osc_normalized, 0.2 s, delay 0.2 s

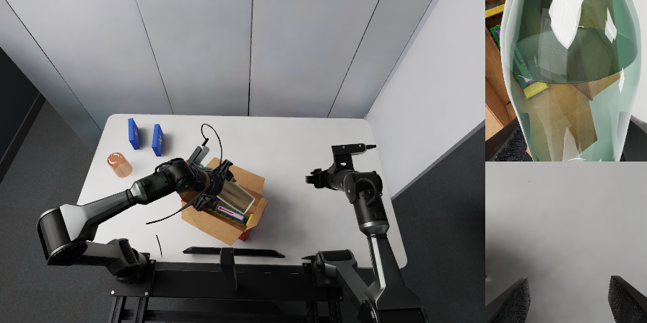R 228 -291 263, 55 3 -83, 7 -100 1, 59. L 191 19 235, 27 -39 -88, 70 -55 46, 66. Camera -158 -40 978, 51 1 -86, 2 -100 0

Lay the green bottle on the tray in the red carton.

[0.000, 0.000, 0.000, 0.000, 0.000, 0.000, -0.28, 0.003, 0.002, -0.066, 0.022, 0.095, 0.062, 0.47]
